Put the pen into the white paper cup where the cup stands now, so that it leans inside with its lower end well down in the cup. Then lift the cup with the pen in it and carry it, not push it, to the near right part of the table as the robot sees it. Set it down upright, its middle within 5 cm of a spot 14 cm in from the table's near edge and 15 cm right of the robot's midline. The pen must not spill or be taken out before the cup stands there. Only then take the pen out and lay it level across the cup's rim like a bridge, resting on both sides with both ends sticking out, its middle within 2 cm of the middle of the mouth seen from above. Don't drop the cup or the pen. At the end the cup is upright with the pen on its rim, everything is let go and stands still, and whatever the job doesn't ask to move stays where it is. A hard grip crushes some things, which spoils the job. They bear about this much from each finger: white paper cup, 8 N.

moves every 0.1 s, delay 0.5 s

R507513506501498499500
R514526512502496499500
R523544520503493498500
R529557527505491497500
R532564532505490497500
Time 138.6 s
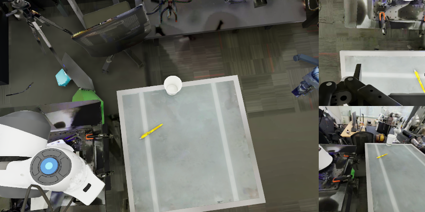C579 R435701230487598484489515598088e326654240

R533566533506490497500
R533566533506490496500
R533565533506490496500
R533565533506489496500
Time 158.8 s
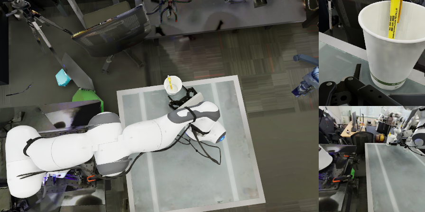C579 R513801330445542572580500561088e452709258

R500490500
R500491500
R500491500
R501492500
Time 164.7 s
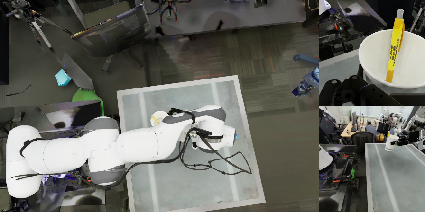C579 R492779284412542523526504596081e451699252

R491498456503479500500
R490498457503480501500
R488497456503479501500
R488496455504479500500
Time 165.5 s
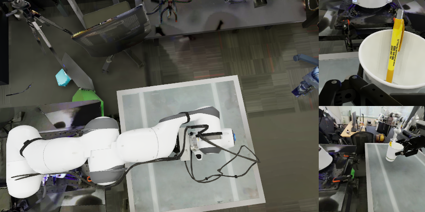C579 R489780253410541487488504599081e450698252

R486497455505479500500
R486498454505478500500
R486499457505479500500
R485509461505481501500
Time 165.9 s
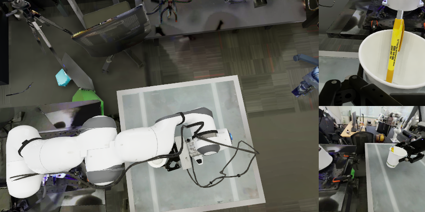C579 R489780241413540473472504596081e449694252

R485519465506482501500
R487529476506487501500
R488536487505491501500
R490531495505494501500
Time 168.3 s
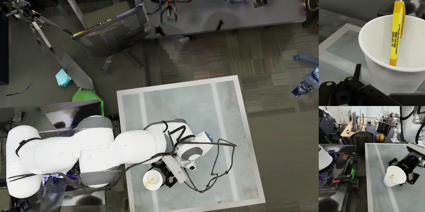C579 R486799216428542445440501580088e447689252

R515440513499502502500
R506439505499502502500
R500442500
R497458499
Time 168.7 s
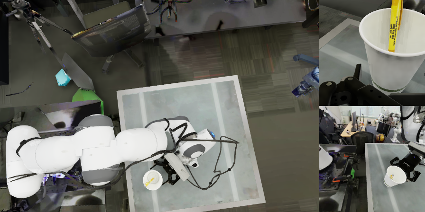C579 R490798220429544445439501579088e448691253

R495472499
R493484499
R492490499
R492491499499501503500
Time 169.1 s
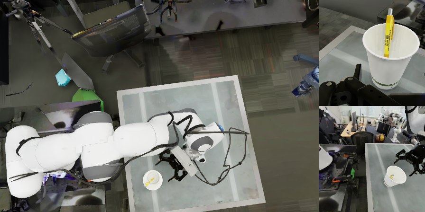C579 R496786224429543444439501579088e447691255

R492491499
R494493499
R496494499
R498496499
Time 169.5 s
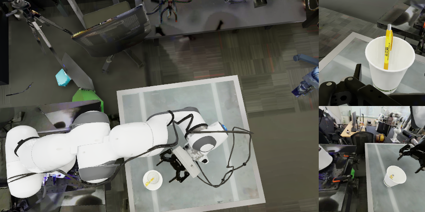C579 R497779224429544445439501579088e446687255

R499497499
R499497499
R499498499
hold
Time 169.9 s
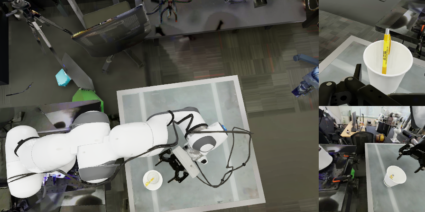C579 R495778224428542445440500580088e446687255

hold
hold
R501502499
R501502500
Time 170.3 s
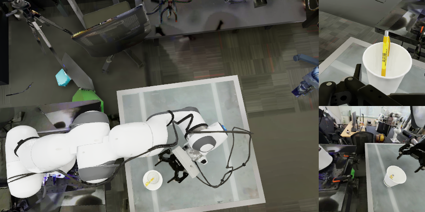C579 R495777224427542445440500580088e445687255

R502502500
R502502500
R502501500
R492501492501503498460
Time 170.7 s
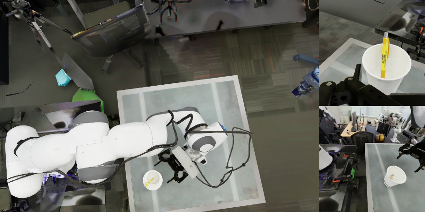C579 R495777224427542445440500580088e445686255

R482500484501505498460
R473499477502507497460
R469498476502508496460
R471498481501508495465
R474500487501507495475
R477504494501506496485
R480506497501505496494
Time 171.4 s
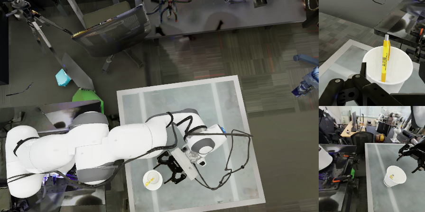C579 R493777222426541447441499581070e444684254

R484507499500504496500
R487508500500504496500
R489508500500504497500
R490508500500504497500
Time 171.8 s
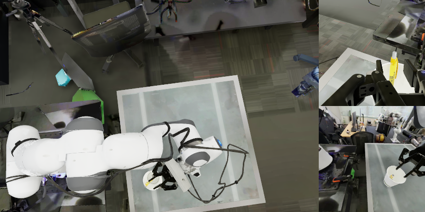C579 R486776214424543451445499584033e441678249

R491508500500503497500
R492508500500503496500
R494506501500503496500
R497503502500503496500
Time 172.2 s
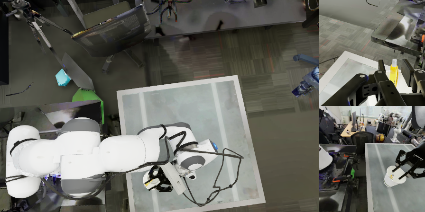C579 R481777212424543452446499584030e440675248

R499502502500503496500
R500502503500503496500
R500502503500503497500
R500502503500503497500
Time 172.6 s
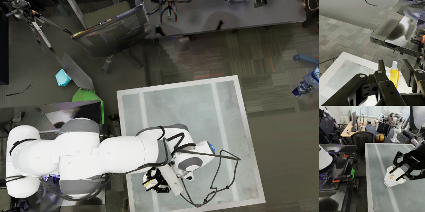C579 R479779211424543452446498584030e439674248

R499502503500503497500
R499502502500502498500
hold
hold
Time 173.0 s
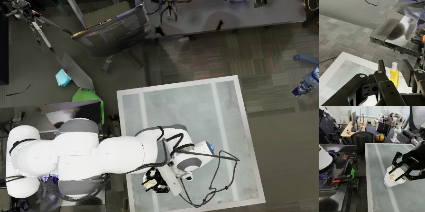C579 R478779211424544452446499584030e438673247

hold
hold
hold
R501500500500500500470
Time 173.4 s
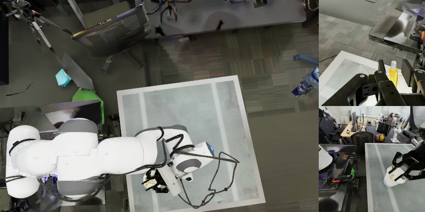C579 R478780212424546454448500586030e438673247

R501500500500500500470
R501500500500500500474
R501500500500500500483
R501500500500500500488
R501500500500500500488
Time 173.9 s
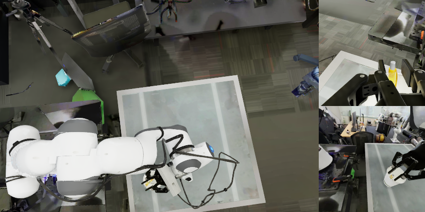C579 R478780212424546454449500586029e438673247

R501500500500500500488
hold
hold
hold
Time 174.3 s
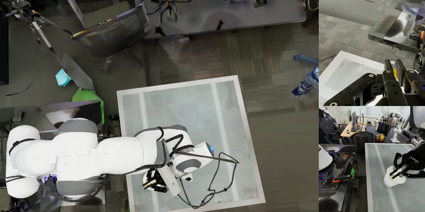C579 R478780212424546454449500586012e438672247

hold
R500485500
R500471500
R495453499502502496490
R488439498504503493490
R479437497508505488490
R470439495511506485490
R467454495513506482490
R468470494513506479490
R471487496513505478490
R474499498512504478490
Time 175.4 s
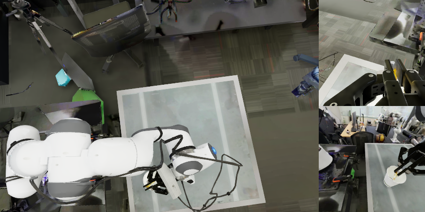C579 R479770211426551456451503587012e432666246

R478509500511503477490
R481514501511503477490
R483517502510503477490
R484518503510503477490
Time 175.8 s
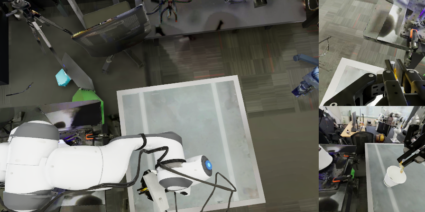C579 R473755210436571470460502592012e412651242

R487519504509503476490
R489520505509502476490
R492521506509502476490
R494523507508503476490
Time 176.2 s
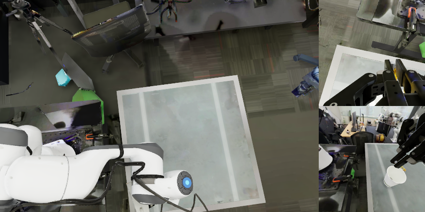C579 R470758210451585480465502594012e398644240

R498525508507503476490
R501527509507503477490
R499519507505501484490
R500517506504500486490
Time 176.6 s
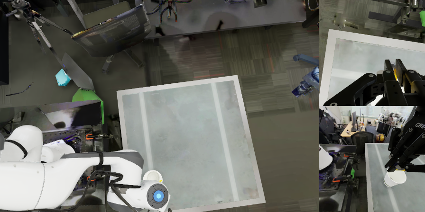C579 R469765210473596491472502596012e385641239

R503515506503500487490
R504514506502499487490
R502512506502498490490
R501511505501497494490
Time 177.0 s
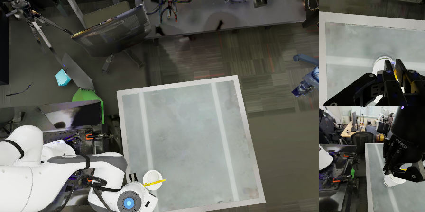C579 R470774213499600500480500598012e377640238

R501510503500497496490
R502510502500496498490
R503512501500496498490
R503513501499496499490
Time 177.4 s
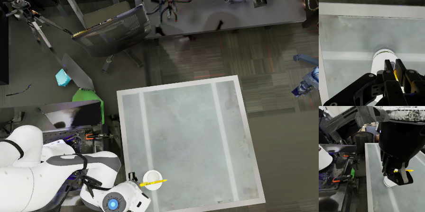C579 R471778214511599502484500599012e376640238

R503513500499496500490
R503510500499495500490
R503507499499495500490
R503505499499495500490
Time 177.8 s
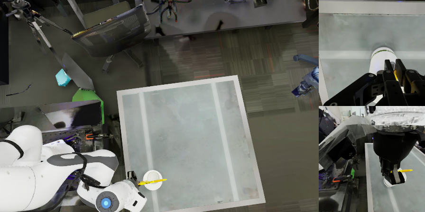C579 R471780215517599503485499599012e376640237

R502504499499495501490
R502504500499495501490
R502503500499496501490
R503502499
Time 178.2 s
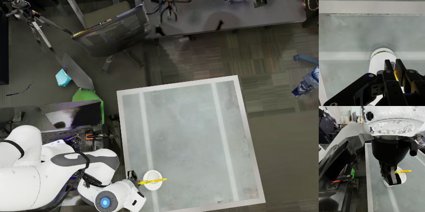C579 R471782215518598504486499599012e379640237

R504501499
R504500498
R503499498
R502499499
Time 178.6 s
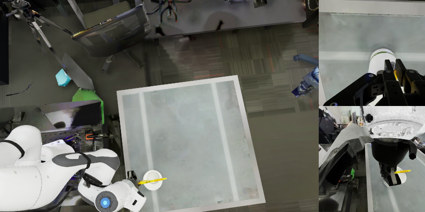C579 R471783215518598504483499599012e379640237

hold
hold
hold
hold
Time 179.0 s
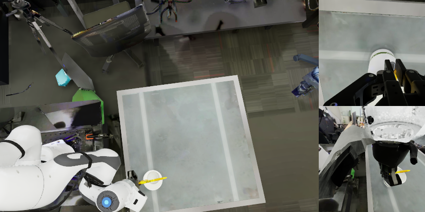C579 R472783215517598503481500598012e381640237

R499500501500500500516
R499500501500500500516
R499500501500500500516
R499500501500500500507
hold
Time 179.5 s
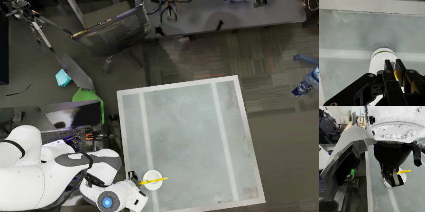C579 R472783215518598503481500598012e381640237

hold
hold
hold
hold
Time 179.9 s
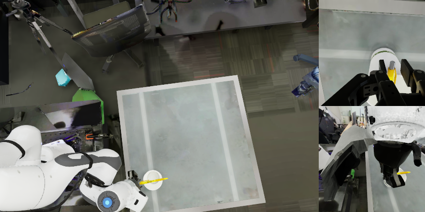C579 R472783215518598503481500598028e381640237

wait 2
R497486500500500500540
R495472500500500500540
R493451500500501500540
R492434498500501500540
R493433497500501499539
R492439496500501499530
R492460496499502500521
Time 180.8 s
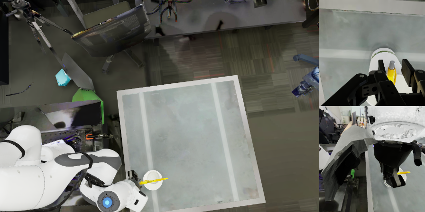C579 R472782215517598503480500598040e378640237

R493478496498502501512
R494491496
R495497495498501502500
R495499495
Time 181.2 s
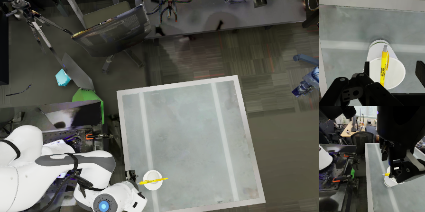C579 R472769216517598505480499598072e366640238

R495499494
R496498495
R498498497
R500497499
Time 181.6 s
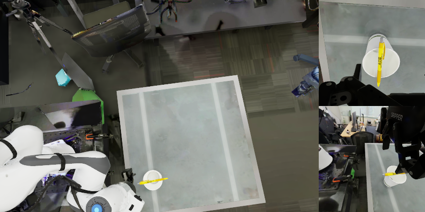C579 R471761216519598505480499598088e358641239

R500497500
R501497500
R501498500
hold
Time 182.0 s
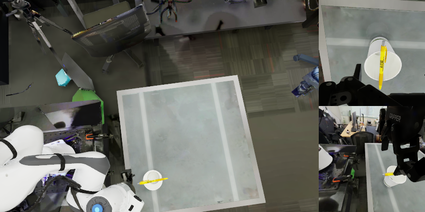C579 R470761215517598503481500598088e357641239

hold
hold
hold
hold
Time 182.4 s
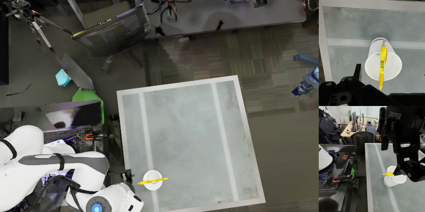C579 R470761215517598503481500598088e357641240

hold
hold
hold
hold
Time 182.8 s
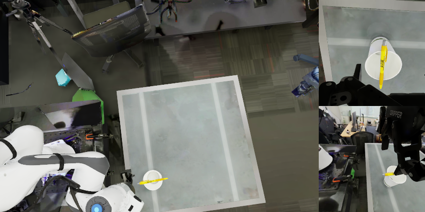C579 R470761215517598503481500598088e357641240

hold
hold
hold
hold
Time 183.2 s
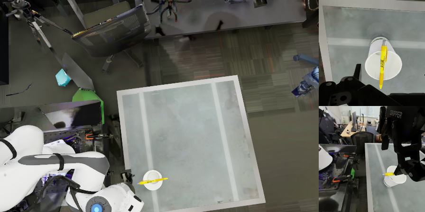C579 R470761215517598503481500598088e357641240

hold
hold
hold
hold
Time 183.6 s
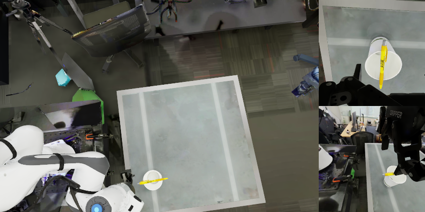C579 R470761215517598503481500598088e357641240

done
